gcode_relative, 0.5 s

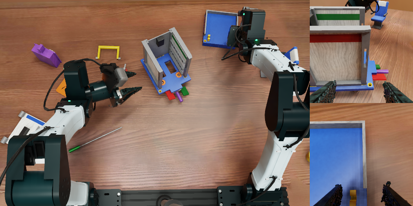R 561 -274 80, 70 -12 -71, -17 -99 0, 38. L 345 96 158, 35 -90 -26, -93 -37 0, 45. Camera 18 46 899, 33 -1 -95, -3 -100 0

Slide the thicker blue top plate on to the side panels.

T1 G91 G1 X-0.5 Y0.0 Z-0.8 A0.0 B0.0 C0.0 S37.0
T2 G91 G1 X0.0 Y0.0 Z0.0 A0.0 B0.0 C0.0 S44.5
